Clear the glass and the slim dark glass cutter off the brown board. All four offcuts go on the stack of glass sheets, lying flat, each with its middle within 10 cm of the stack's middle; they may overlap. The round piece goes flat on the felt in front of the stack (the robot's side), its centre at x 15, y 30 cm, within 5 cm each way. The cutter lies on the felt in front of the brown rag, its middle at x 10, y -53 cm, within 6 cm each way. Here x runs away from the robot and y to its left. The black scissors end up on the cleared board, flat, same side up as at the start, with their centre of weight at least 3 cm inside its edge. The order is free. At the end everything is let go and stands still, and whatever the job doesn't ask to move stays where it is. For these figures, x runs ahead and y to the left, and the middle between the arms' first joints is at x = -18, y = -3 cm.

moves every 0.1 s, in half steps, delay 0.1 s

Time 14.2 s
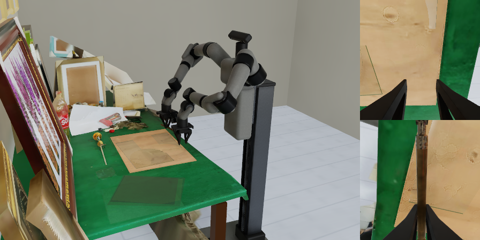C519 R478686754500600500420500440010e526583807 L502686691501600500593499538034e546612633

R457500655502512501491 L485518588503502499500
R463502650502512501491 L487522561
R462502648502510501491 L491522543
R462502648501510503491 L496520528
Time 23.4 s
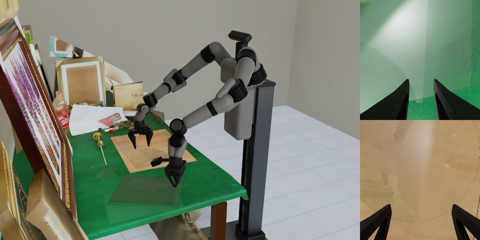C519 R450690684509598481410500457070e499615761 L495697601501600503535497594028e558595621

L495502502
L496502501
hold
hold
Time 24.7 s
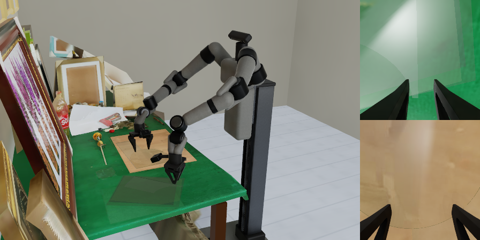C519 R450695685509598482410500457070e500617760 L494692604501600503541497591029e559592621

R498510495 L479470588499574496500
R504512501499500497500 L479486605499582496500
R510518508501500496500 L477492613501582496500
R516524514502500494500 L475492612501582496500
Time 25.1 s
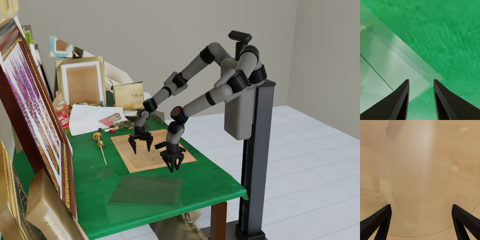C519 R450697684509598482410501457070e500618759 L492689621506600500580495560029e558585623

R522534521505502491500 L474492608499582496500
R531542522506502489500 L477492611499584496500
R537552528507502487500 L478494613499584496500e468498525
R537552526507500487500 L479496611499584496500e465504526
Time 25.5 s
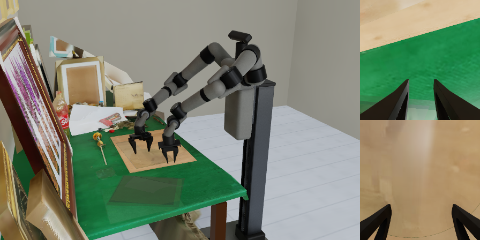C519 R450697684509598482410501457070e500619759 L489689642509599496599491506029e552583628

R535550525507500487500 L482498610502582494500
R535550525507502487500 L482498610500582494505
R535550525507502487500 L482498604498582495505
R535550527507502487500 L477500605497582497500
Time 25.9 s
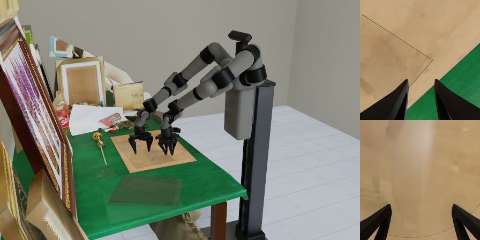C519 R450697684509598482410501457070e500619759 L486690665510599492585487449031e544585634

R535550525507502487500 L478506609499582496500
R535550525507502487500 L482518585499564496500
R535550527506502489500 L489526560499548497500
R535550527506502489500 L491528531500524500500
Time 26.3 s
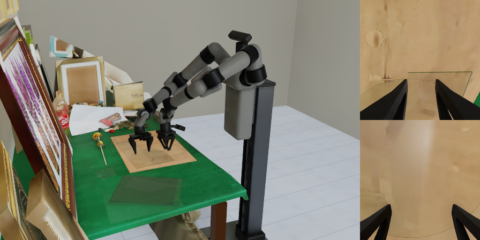C519 R450697684509598482410501457070e500619759 L483693683507599486548484414033e536589644

R535550525507500487500 L493528514499506502500
R535550525507500487500 L494522506
R535550527507502487500 L494514506
R535550527507502487500 L497508501
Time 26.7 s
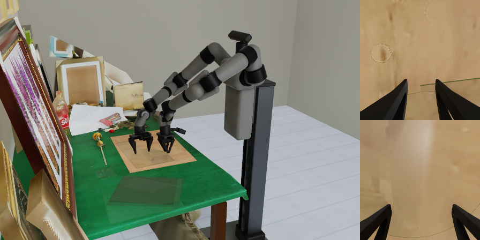C519 R450697684509598481410500457070e500619760 L483697686507599486542484411033e533593647

R535550527507502487500 L500510500502500501500
R535550527507502487500 L500510500
R535550527507502487500 L500510500
R533550527508502488500 L500508500
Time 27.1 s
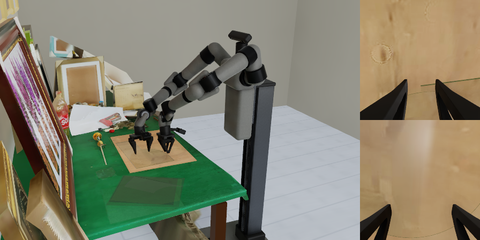C519 R450697684509598481410500457070e500619760 L483697686507599486542484410033e533593647

R533550527508502488500 L500508500
R535550525507502487500 L500508500
R535550525506502489500 L500508500
R535550525506500489500 L500510500
R535550525507500487500 L500510500
R537550526507502487500 L505510480498498499500
R535550525507502487500 L508508460496496499500
R535550525506502489500 L512506453496496499500
R535550525506502489500 L516506442492496497500
R535550525507500487500 L523508440491496497500
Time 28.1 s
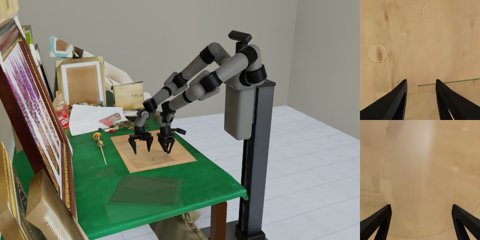C519 R450697684509598481410500457070e500619759 L483697684507599488542486410034e534592646

R535550527507500487500 L524508445490496499500
R535550527507502487500 L522510457492498497500
R535550527508502488500 L523508459492500497500
R535550527508502488500 L526508458492498499500
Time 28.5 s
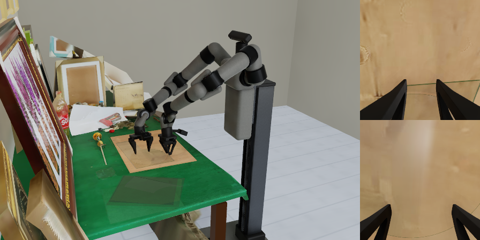C519 R450697684509598481410500457070e500619759 L485697681507599487543485411034e536591644

R535550525507502487500 L523508459494498500500
R535550525507502487500 L523508459492498497500e514496484
R535550527507502487500 L523506459494498498500
R535550527507502487500 L519506464494498498500
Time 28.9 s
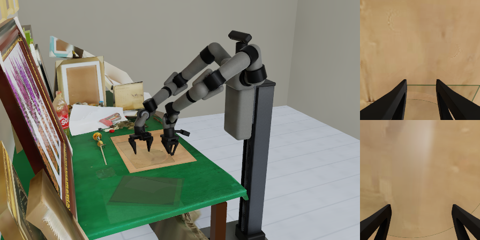C519 R450697684509598481410500457070e500619759 L488697679507599488542486410034e537590642

R535550527506500489500 L517504466494498500500
R535550527508502490500 L518504468494498500500
R535550527508502488500 L513506475
R537550528507502487500 L509506480
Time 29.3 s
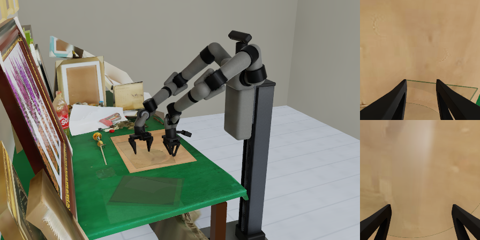C519 R450697684509598481410500457070e500619759 L490697677507599487543485411034e539589640

R535550527507502487500 L508506484
R535550527507502487500 L509506482
R535550527508502488500 L509506482
R535550527508502488500 L500500500500500500500
R535550527507502487500
R535550527507502487500
R535550527507502487500
R535550527507502487500
R535550527508500488500
R535550527508502490500
R535550527507502487500
R535550527507502487500
R535550527507502487500
R535550527508502488500
R535550527508502488500
R535550527507502487500 L501484496
R535550527507502487500 L502468494
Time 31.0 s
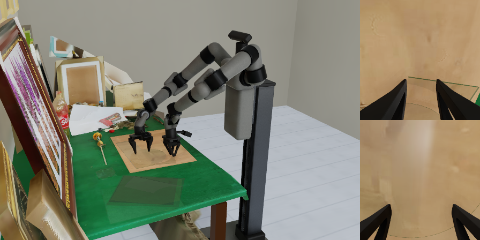C519 R450697684509598481410500457070e500619759 L490697676507599487543485411034e540588639

R535550527507502487500 L499468491501474504500
R535550527507502487500 L492476497503450510500
R535550527506502489500 L494486498503432510500
R535550527508502490500 L499488497506426508500
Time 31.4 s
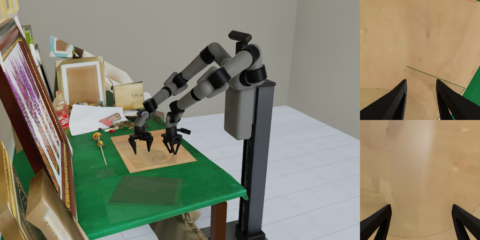C519 R450697684509598481410500457070e500619759 L491694674507599489564487424034e542586636

R535550527508500488500 L499490502507424509500
R535550527507502487500 L497490503507424511500
R535550527507502487500 L494492504506424513500
R535550527507502487500 L496494505507426511500
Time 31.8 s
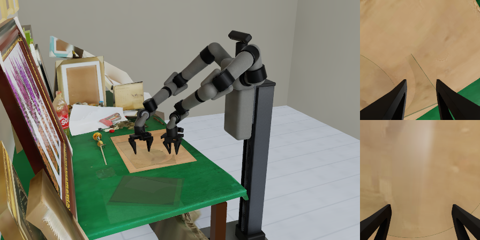C519 R450697684509598481410500457070e500619759 L491693672505600495595494469034e546588632

R535550527508502488500 L497494503506442508500
R535550527508502488500 L497494503504456508500
R535550527507502487500 L496494505504470506500e508526488
R535550525507502487500 L495494507502480505500e507522492
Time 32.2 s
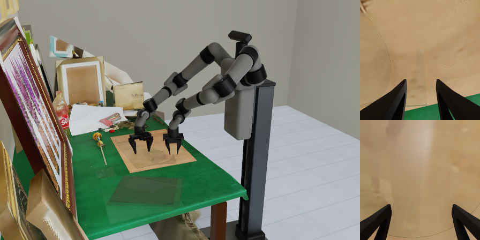C519 R450697684509598481410500457070e500619759 L491693671501600499600499508034e547593630

R535550527507502487500 L496496505501490503500
R535550527507502487500 L494492506
R535550527508502488500 L489490507
R535550527508502488500 L489490507
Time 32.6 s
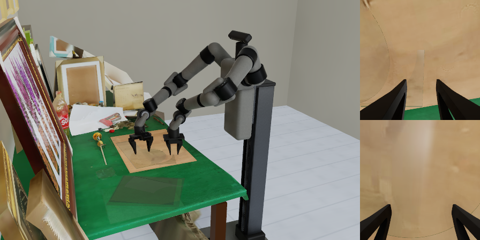C519 R450697684509598481410500457070e500619759 L492693671501600499599499515034e548596629

R535550527507502487500 L489490507
R535550527507502487500 L491490507
R535550527507502487500 L494492506
R535550527507502487500 L496496505
R535550527508502488500 L495496502
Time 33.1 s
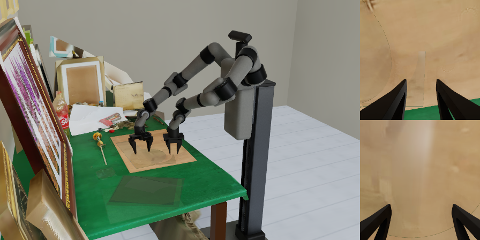C519 R450697684509598481410500457070e500619759 L491693672500600500599500515034e548596629

R535550527508502488500
R535550527507502487500
R535550527507502487500
R535550527507502487500
R535550527507502487500
R535550527508502488500 L498512499501504503500
R535550527508502488500 L496522499501506503500
R535550527507502487500 L498528495499506502500
R535550527507502487500 L501528492
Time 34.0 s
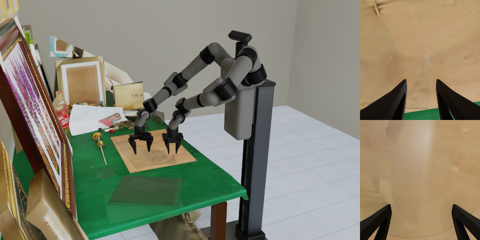C519 R450697684509598481410500457070e500619759 L489693672498600500599502513034e548596629

R535550527507502487500 L503526497
R535550527507502487500 L505520498
R535550527508502488500 L508516496
R535550527508502488500 L512514496499502497500
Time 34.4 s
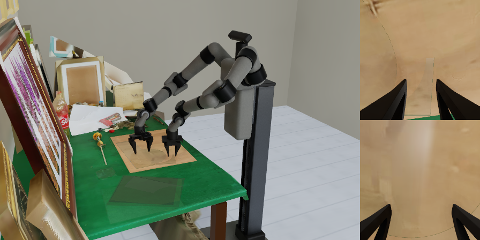C519 R450697684509598481410500457070e500619759 L489696672497600500599503513034e547598630

R535550527507502487500 L515516495
R535550527507502487500 L512514496499500496494
R535550527507502487500 L510512495499500496494
R535550527507502487500 L508510494499500497490
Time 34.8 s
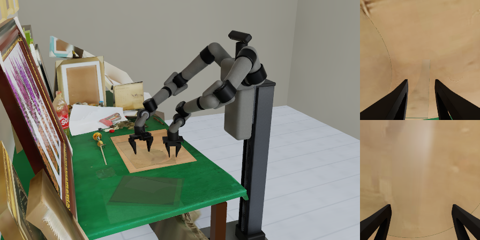C519 R450697684509598481410500457070e500619759 L490697672498600500599502513028e547599630

R535550527508502488500 L510510495501500498493
R535550527508502488500 L510512495499500496488
R535550527507502487500 L510512495499500496492
R535550527507502487500 L508510494499500497483
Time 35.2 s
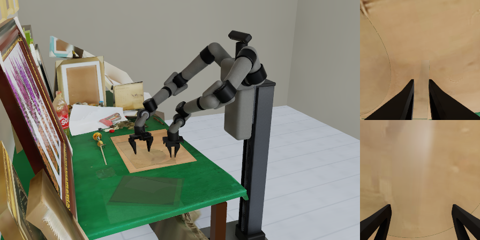C519 R450697684509598481410500457070e500619759 L490697672498600500599502513015e547599630

R535550527507502487500 L508510494499500497488
R535550527507502487500 L510510495
R535550527508502488500 L510510495
R535550527508502488500 L510510495
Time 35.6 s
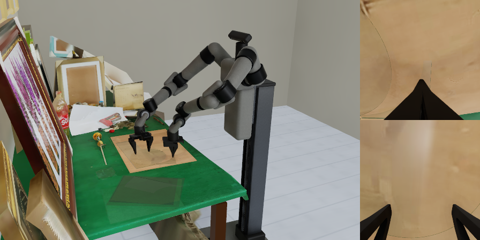C519 R450697684509598481410500457070e500619759 L490697672498600500599502512000e547599630

R535550527507502487500 L510510495
R535550525507502487500 L508508494
R535550527507502487500 L508508494
R535550527507502487500 L510508497
R535550527507502487500 L510508497
R535550527508502488500 L508508496
R535550527508502488500 L508508496
R535550527507502487500 L510508497
R535550525507502487500 L510508495
R535550527507502487500 L503488497500500500521
R535550527507502487500 L497468501501500503521
R535550527507502487500 L494460498499500502530
R535550527508502488500 L493460495499500502516
R535550527508502488500 L495476496500500500508
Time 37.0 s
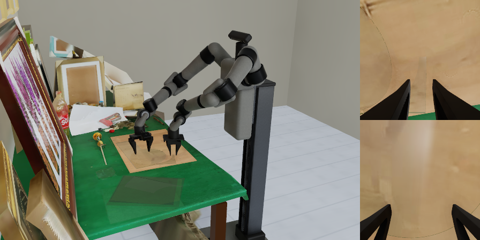C519 R450697684509598481410500457070e500619759 L491694672498600500599502511029e548597629

R535550527507502487500 L497488497
R535550525507502487500 L496492501
R535550527507502487500 L496492501
R535550527507502487500 L496492501
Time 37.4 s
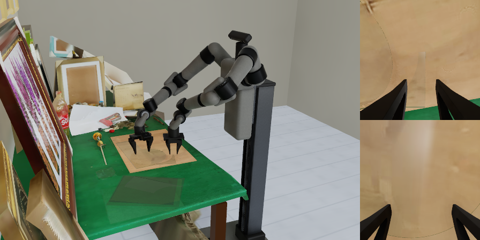C519 R450697684509598481410500457070e500619759 L491693672499600500599501511034e548595629

R535550527507500487500 L496492501
R535550527508502488500 L496492501
R535550527508502488500 L497494501
R535550525507502487500
R535550527507502487500
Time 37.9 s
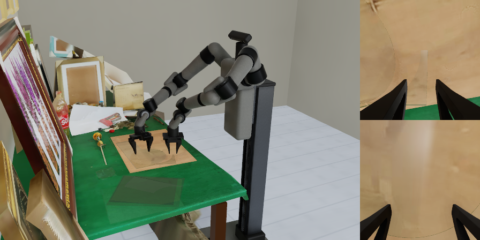C519 R450697684509598481410500457070e500619759 L491692672499600500599501512034e548595629

R535550525507502487500
R535550527507502487500
R535550527507502487500 L499510502
R535550527507502487500 L497522503
R535550527508502488500 L497520501
R535550527508502488500 L498520499
R535550527507502487500 L494520498
